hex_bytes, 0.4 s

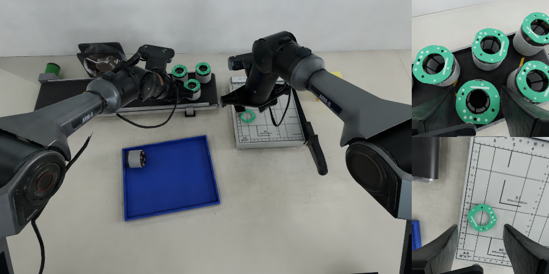R 113 546 363, -3 100 9, 98 1 22, 53. L -102 552 433, 15 82 55, 97 0 -26, 54. Camera 589, 0 89 46, 100 0 0

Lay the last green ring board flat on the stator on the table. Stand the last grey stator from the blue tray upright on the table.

8008008008008008007727388016B08007FF801716
